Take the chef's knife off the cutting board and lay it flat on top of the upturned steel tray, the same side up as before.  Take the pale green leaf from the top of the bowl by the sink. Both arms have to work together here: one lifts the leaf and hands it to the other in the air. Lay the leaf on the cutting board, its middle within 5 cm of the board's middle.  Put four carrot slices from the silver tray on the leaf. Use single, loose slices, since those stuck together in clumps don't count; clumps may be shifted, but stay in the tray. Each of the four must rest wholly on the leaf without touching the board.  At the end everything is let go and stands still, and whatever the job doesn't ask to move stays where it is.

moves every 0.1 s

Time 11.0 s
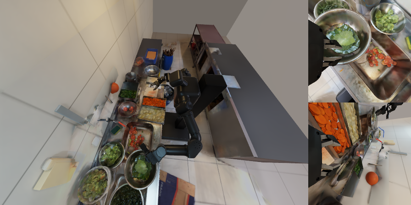C558 R494754466427530439432481571062e619726502 L488760252482598501573513567028e578690273

R474491444500481511500 L494524464494504492500
R473490445500482511500 L486526470496503494500
R473489445500482511500 L482526470495503495500
R476489449500483510500 L481523474495503495500
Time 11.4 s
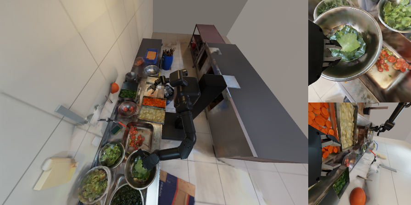C558 R484751444442521421420470551062e601734504 L483771241489599496577511563028e563684272

R477490455500486509500 L483521476495503495500
R483493469500491507500 L489515481496502496500
R489494480500494505500 L497510486496502496500
R495498491500497502500 L501506493498501497500
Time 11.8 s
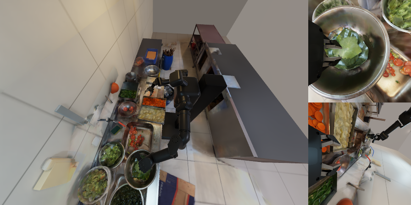C558 R479748433451517415417463541062e589738501 L478776235492599493579511561028e548679274

R497499497e497504494 L502503498
L501501499
hold
hold
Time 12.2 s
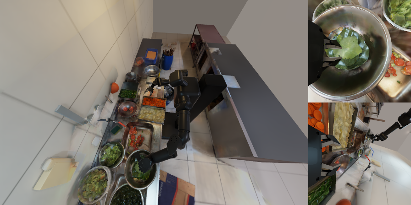C558 R478748433451516414417462540062e588739500 L478776234493599492579510561028e547678275

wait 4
L501503502
L501505504
L501505504500499500500
L500505504
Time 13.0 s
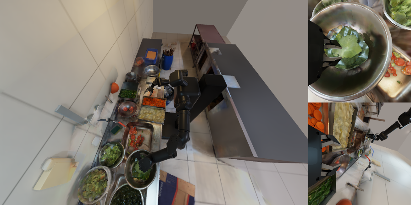C558 R478748433451516414417462540062e588739500 L478778235493599492578510561028e547679275

L500506505
L501505505
L501505504500499500500
L500506504
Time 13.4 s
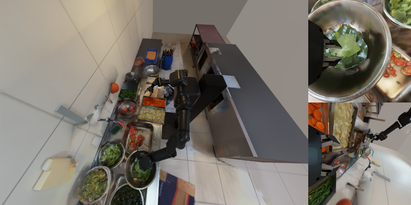C558 R478748433451516414417462540062e588739500 L478780237493599492578510562028e547679275

L501506504
L501506504
L501506504
L501505503500499500500
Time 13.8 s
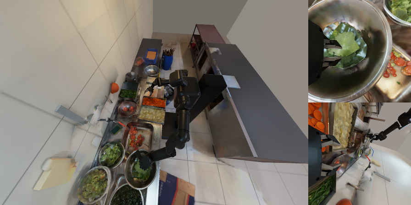C558 R478748433451516414417462540062e588739500 L478782238493599492578510562028e546679275

L500506502
L500507501
L500506500
L501507499
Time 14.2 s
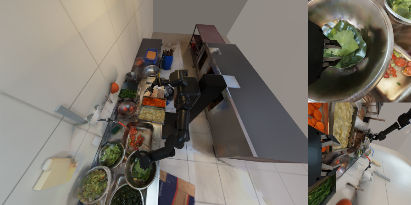C558 R478748433451516414417462540062e588739500 L478784239493599492577510563028e544679276

L501507499
L501507499
L501507500
L501507500
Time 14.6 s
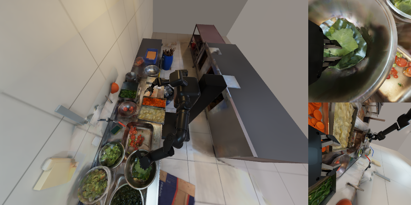C558 R478748433451516414417462540062e588739500 L478787239493599492577510563028e542680277

L501506500
L500500500
L500500500
hold
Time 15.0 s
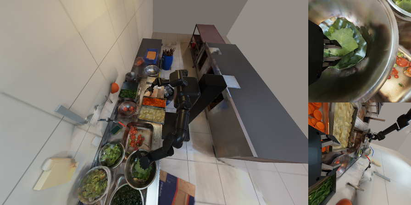C558 R478748433451516414417462540062e588739500 L478788239493599492577510563028e541680277

hold
hold
L500500500500500500472
L500500500500500500472
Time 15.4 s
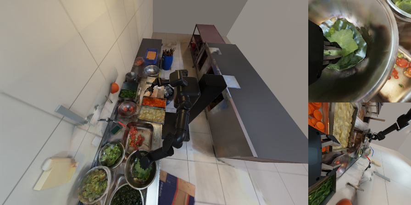C558 R478748433451516414417462540062e588739500 L478787239493599492577511563014e541680277

L501501501500500500483
L501500500500500500491
L501500500501500500491
L500500500501500500491
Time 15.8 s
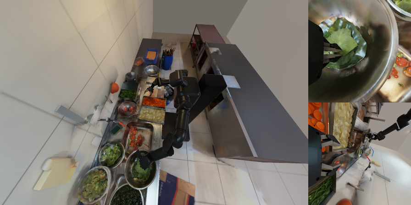C558 R478748433451516414417462540062e588739500 L478788239493599493577510563010e542680277

L500493499
L500486499
L498472500
L497462501
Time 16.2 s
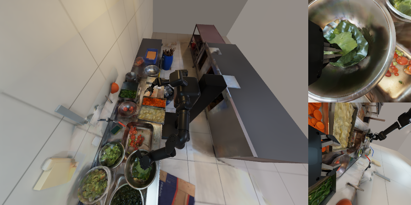C558 R478748433451516414417462540062e588739500 L480781238496600491578509562010e547679275

L493461502501499503491
L491463503501499504491
L492473503501499503491
L493482502502499503491
